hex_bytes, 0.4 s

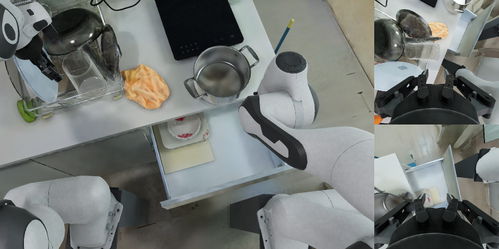R 239 952 317, 1 100 -7, 0 -7 -100, 60. L -374 773 393, 13 99 -8, 60 -14 -79, 45. Camera 1126, 0 96 29, 100 0 0

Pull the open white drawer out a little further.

4838EFC267718367874B46CC58B6C871EA312BF787
